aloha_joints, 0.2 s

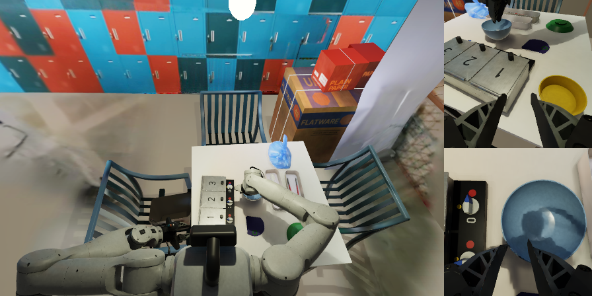R joints -24 -40 6 -101 134 32 -67, 468 -179 97, 31 -2 -95, -4 -100 0, 31. L joints 64 5 -12 -134 -45 -4 -9, 245 113 140, 35 -74 -58, -90 -43 0, 35. Camera -123 -10 1219, 62 -2 -78, -1 -100 2
[1.119, 0.080, -0.213, -2.336, -0.790, -0.063, -0.156, 0.43, -0.425, -0.702, 0.109, -1.754, 2.338, 0.555, -1.175, 0.38]

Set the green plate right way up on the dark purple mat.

[1.119, 0.080, -0.213, -2.336, -0.790, -0.063, -0.156, 0.44, -0.453, -0.582, 0.105, -1.866, 2.282, 0.538, -1.125, 0.47]
